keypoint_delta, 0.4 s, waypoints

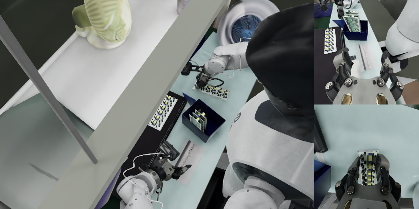R 216 1170 755, -24 97 10, 39 0 92, 45. L 88 1005 314, 67 39 63, 70 -6 -71, 88. Camera 1187, 0 88 48, 100 0 0

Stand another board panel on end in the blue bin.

R501491499516499542481499460 L500500500503500496497501503
